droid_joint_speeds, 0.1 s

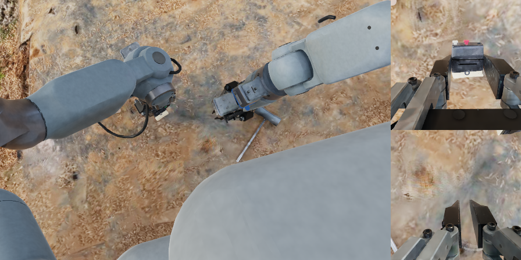R joints 7 59 -107 84 39 -2 -7, 339 -64 55, 4 47 -88, 97 18 14, 13. L joints 5 -68 80 -74 -149 6 -53, 391 68 44, 1 0 -100, 27 -96 0, 33. Camera 86 60 1196, 20 -6 -98, -27 -96 0

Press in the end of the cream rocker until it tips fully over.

[-0.31, 0.00, 0.27, -0.24, 0.31, 0.34, 0.15, 0.98, 0.35, 0.15, -0.59, 0.03, 0.06, -0.33, -0.27, 0.80]
